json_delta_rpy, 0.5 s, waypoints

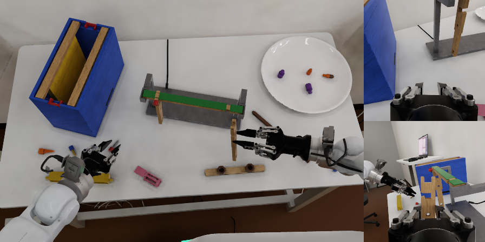R 454 -135 180, 26 95 -20, 94 -29 -17, 30. L 477 224 80, 71 -36 -61, -47 -88 -2, 31. Camera 108 26 1081, 40 -1 -91, -2 -100 0

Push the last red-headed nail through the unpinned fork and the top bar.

{"right": {"position": {"x": 30.9, "y": 44.4, "z": -45.0}, "rotation": {"roll": 7.2, "pitch": -10.9, "yaw": 3.0}, "grip": 0.00}, "left": {"position": {"x": -5.6, "y": 22.1, "z": -12.0}, "rotation": {"roll": 2.1, "pitch": 5.7, "yaw": -2.2}, "grip": 0.34}}
